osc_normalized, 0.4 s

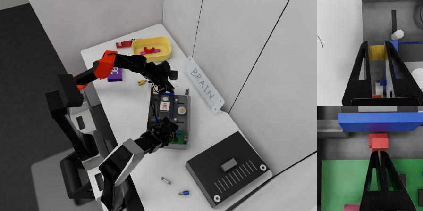R 344 -148 114, 35 61 -71, 86 -50 0, 0. L 479 27 127, 57 -34 -75, -52 -86 0, 16. Camera 107 -571 1157, 23 45 -86, 90 -45 0

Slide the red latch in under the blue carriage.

[0.031, 0.046, 0.000, 0.009, -0.004, 0.013, 1.00, 0.000, 0.001, -0.013, 0.010, 0.018, -0.002, 1.00]
